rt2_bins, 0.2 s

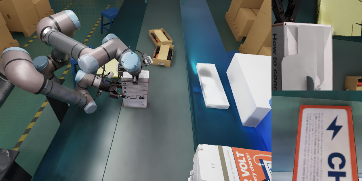R 606 211 112, 90 8 -43, -9 100 0, 69. L 684 214 291, 1 67 -74, -7 74 67, 88. Camera 789 -594 961, -10 70 -71, 99 14 0

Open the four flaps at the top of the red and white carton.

0 128 128 128 128 128 128 171 128 127 133 128 128 128 0
